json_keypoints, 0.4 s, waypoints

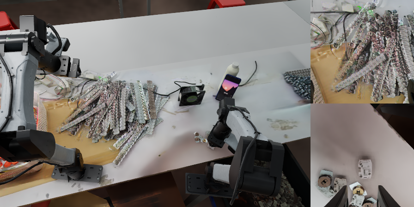R 178 -295 51, 2 1 -100, -87 49 -1, 32. L 280 321 323, 49 0 -87, 0 -100 0, 98. Camera -192 -39 842, 57 3 -82, 8 -100 3
{"right": {"points": [175.7, -295.8, 170.6, 200.2, -307.3, 50.8, 154.8, -281.9, 50.4]}, "left": {"points": [221.1, 320.9, 427.4, 280.3, 261.8, 323.0, 280.5, 380.0, 323.2]}}

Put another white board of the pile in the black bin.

{"right": {"points": [175.2, -295.5, 131.5, 197.7, -307.2, 11.4, 151.4, -282.4, 11.7]}, "left": {"points": [221.1, 320.8, 427.4, 280.3, 261.6, 323.1, 280.5, 379.8, 323.1]}}
